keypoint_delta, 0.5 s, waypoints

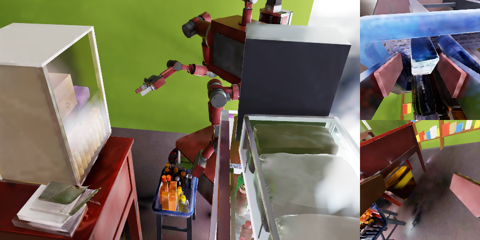R -239 817 1493, -77 35 -53, -43 31 85, 92. L 55 1132 1102, -46 88 -6, -17 -15 -97, 49. Camera 1481, 0 56 83, 100 0 0

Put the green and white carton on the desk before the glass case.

R499502501498502503502499495 L500500500508507548492493452
